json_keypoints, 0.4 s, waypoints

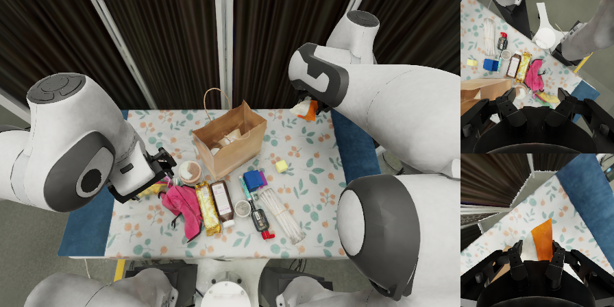R 597 -249 210, -1 8 -100, -55 -83 -6, 57. L 269 182 335, -11 -8 -99, -62 78 1, 85. Camera 121 -23 901, 39 4 -92, 5 -100 -2
{"right": {"points": [597.5, -258.5, 330.0, 617.7, -217.4, 212.7, 575.6, -281.3, 208.1]}, "left": {"points": [283.1, 192.2, 453.5, 236.8, 223.5, 335.1, 301.8, 141.3, 334.3]}}

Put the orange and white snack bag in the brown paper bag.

{"right": {"points": [596.0, -191.2, 398.6, 590.5, -131.5, 287.7, 587.4, -207.2, 273.8]}, "left": {"points": [283.1, 192.4, 453.5, 236.8, 223.7, 335.1, 301.9, 141.4, 334.3]}}
